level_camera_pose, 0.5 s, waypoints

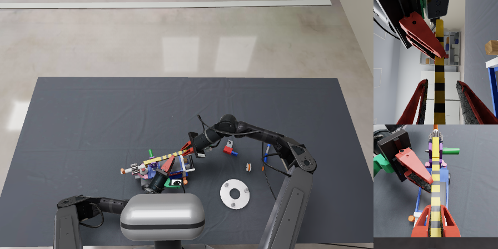R 3 977 362, -68 71 -19, -29 -1 96, 14. L -43 987 335, 47 -1 88, 2 100 0, 34. Camera 1208, 2 89 45, 100 -2 0
R501744341432571481471499596014 L489747334547499588502600500034

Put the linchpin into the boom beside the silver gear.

R501745341432571481472499596000 L491746337548499588503600500036
